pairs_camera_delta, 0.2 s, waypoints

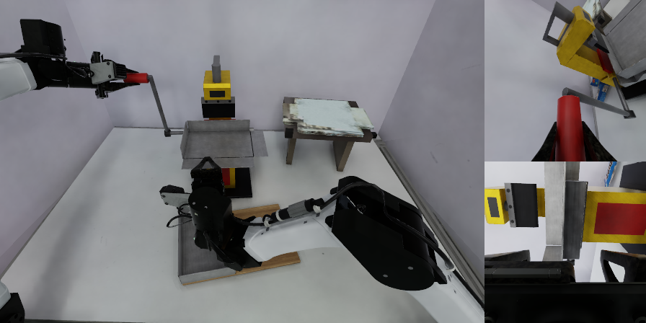R -83 30 609, -11 -65 76, 3 76 65, 85. L -282 -216 629, 81 -13 57, 2 98 20, 25. Camera 589, 1 -75 -66

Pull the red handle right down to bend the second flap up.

R: position x=+19 y=-17 z=+17 rotation rx=+0.1 ry=+1.8 rz=+2.5 grip=+1 | L: position x=-2 y=+7 z=+10 rotation rx=-2.4 ry=+0.6 rz=-0.1 grip=-25
